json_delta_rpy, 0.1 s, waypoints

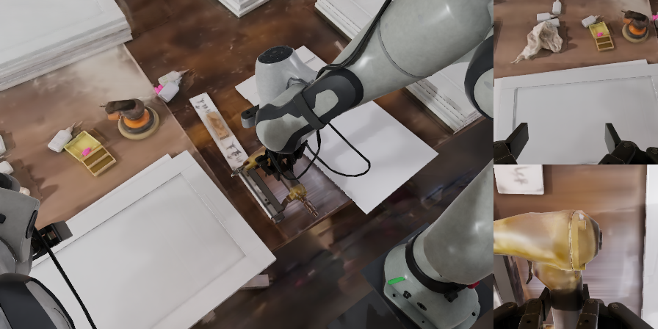R 372 -169 75, -23 0 -97, -3 -100 1, 36. L 347 354 386, 47 1 -89, 0 -100 -1, 87. Camera 17 175 962, 42 -27 -87, -55 -84 0

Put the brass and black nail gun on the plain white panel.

{"right": {"position": {"x": 6.4, "y": -1.1, "z": 9.8}, "rotation": {"roll": 0.6, "pitch": -1.1, "yaw": 0.4}, "grip": 0.00}}
